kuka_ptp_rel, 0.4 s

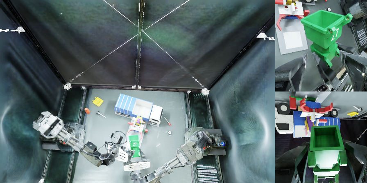R joints 32 36 -24 -52 102 -64, -100 -3 190, 83 14 -54, -15 99 3, 52. L joints -30 0 12 45 61 -123, -101 33 241, 36 -61 -70, -35 -79 50, 62. Camera -218 11 1257, 44 -2 -90, 3 -100 3

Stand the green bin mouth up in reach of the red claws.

R: GRIP(10.1)
L: PTP_REL {A1 -0.01, A2 0.01, A3 0.23, A4 0.23, A5 -0.08, A6 -0.72}
L: GRIP(63.2)
